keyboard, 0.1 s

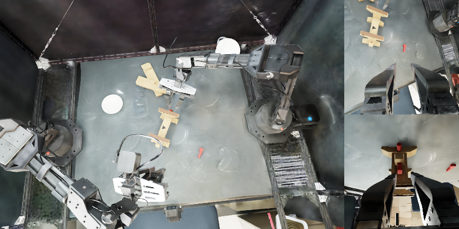R -10 834 311, -19 85 -48, 94 2 -34, 24. L -54 629 36, 40 74 54, 91 -39 -14, 25. Camera 923, -1 95 31, 100 2 0

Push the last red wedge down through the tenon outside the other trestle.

R> d1 r7 w3 L> r1
